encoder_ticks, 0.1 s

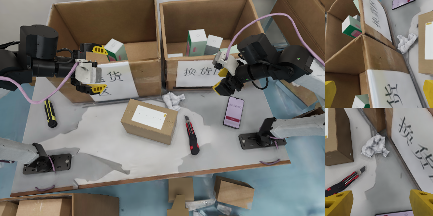R joints 50 64 75 -63 -6 -7, 167 -257 271, 32 54 -78, 85 -52 -1, 60. L joints -56 83 102 -54 13 58, 188 132 375, 26 -78 -57, -75 21 -63, 93. Camera -205 -24 865, 44 -3 -90, -11 -99 -2
2614,2773,2906,1328,1980,1974,60,1411,2996,3212,1430,2197,2711,93

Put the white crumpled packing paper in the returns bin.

2654,2813,2864,1419,1985,1972,59,1391,2976,3190,1427,2222,2780,94
